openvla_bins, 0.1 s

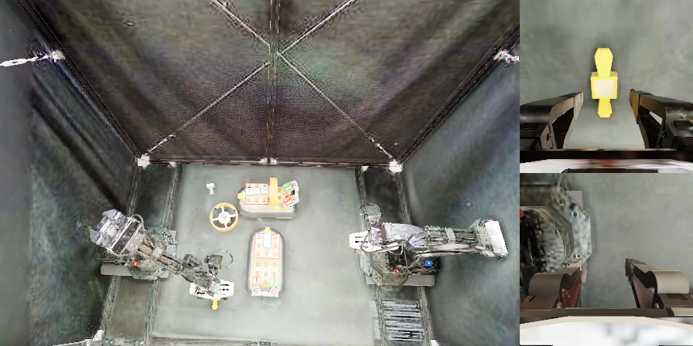R 361 265 1014, 0 45 89, -100 -3 1, 45. L -167 459 1101, 1 52 85, 100 3 -3, 52. Camera 1228, 0 -44 -90

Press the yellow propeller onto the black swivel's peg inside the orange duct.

128 128 128 128 128 128 221 128 129 130 128 128 128 253
